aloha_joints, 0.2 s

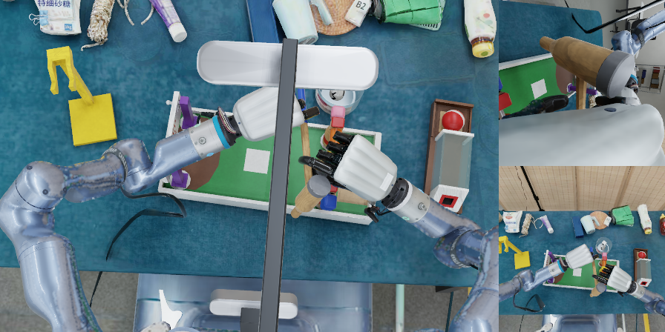R joints 41 -95 4 -54 -118 106 9, 332 -75 243, 10 86 -50, 12 49 87, 35, tips -7 93 119, -23 120 145, -25 79 89, -39 79 74, -58 82 68. L joints -61 -94 -16 -66 106 64 8, 431 -66 219, 15 -63 -76, 21 -73 65, 12, tips 2 99 115, 23 110 141, 24 77 86, 39 75 74, 56 75 66. Camera 32 7 1244, 28 2 -96, 6 -100 0
[-1.073, -1.633, -0.274, -1.151, 1.858, 1.121, 0.132, 0.12, 0.002, 0.099, 0.115, 0.023, 0.110, 0.141, 0.024, 0.077, 0.086, 0.039, 0.075, 0.074, 0.056, 0.075, 0.066, 0.711, -1.651, 0.069, -0.940, -2.061, 1.850, 0.152, 0.34, -0.007, 0.093, 0.119, -0.023, 0.120, 0.145, -0.025, 0.079, 0.089, -0.039, 0.079, 0.074, -0.058, 0.082, 0.068]

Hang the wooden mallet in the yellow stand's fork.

[-1.073, -1.633, -0.274, -1.151, 1.858, 1.121, 0.132, 0.00, 0.002, 0.099, 0.115, 0.023, 0.110, 0.141, 0.024, 0.077, 0.086, 0.039, 0.075, 0.074, 0.056, 0.075, 0.066, 0.690, -1.588, 0.060, -0.972, -2.065, 1.876, 0.177, 0.43, -0.007, 0.094, 0.119, -0.023, 0.120, 0.145, -0.025, 0.079, 0.089, -0.039, 0.079, 0.074, -0.058, 0.082, 0.068]
